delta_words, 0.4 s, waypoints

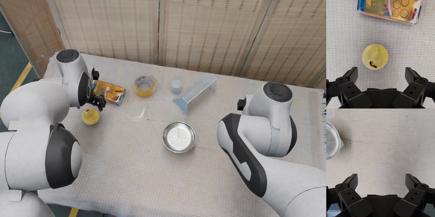R 283 872 357, -1 100 0, 99 1 -13, 85. L -284 989 560, 0 100 0, 99 0 -13, 85. Camera 1116, 2 87 49, 100 -2 0

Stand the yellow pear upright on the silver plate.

R right 0 tipaway 0 open 1 L left 16 down 67 away 11 tipaway 0
